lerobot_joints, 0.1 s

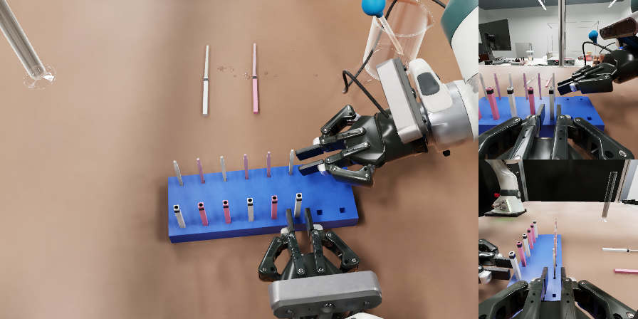R joints -11 48 45 -122 86 145 -161, 400 -55 61, -13 92 -37, 99 14 0, 22. L joints -98 57 14 -96 73 104 -149, 307 -41 54, 98 13 -16, 13 -99 -1, 22. Camera 6 0 706, 52 6 -85, 5 -100 -5
{"right_j1.pos": -11.1, "right_j2.pos": 48.4, "right_j3.pos": 44.5, "right_j4.pos": -122.0, "right_j5.pos": 85.7, "right_j6.pos": 145.4, "right_j7.pos": -160.8, "right_grip.pos": 25, "left_j1.pos": -98.1, "left_j2.pos": 56.9, "left_j3.pos": 14.2, "left_j4.pos": -96.3, "left_j5.pos": 73.4, "left_j6.pos": 104.4, "left_j7.pos": -149.1, "left_grip.pos": 25}

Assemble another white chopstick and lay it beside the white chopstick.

{"right_j1.pos": -9.9, "right_j2.pos": 49.8, "right_j3.pos": 44.6, "right_j4.pos": -120.8, "right_j5.pos": 86.5, "right_j6.pos": 146.4, "right_j7.pos": -161.6, "right_grip.pos": 25, "left_j1.pos": -97.7, "left_j2.pos": 57.4, "left_j3.pos": 14.7, "left_j4.pos": -96.0, "left_j5.pos": 73.9, "left_j6.pos": 105.2, "left_j7.pos": -149.4, "left_grip.pos": 25}
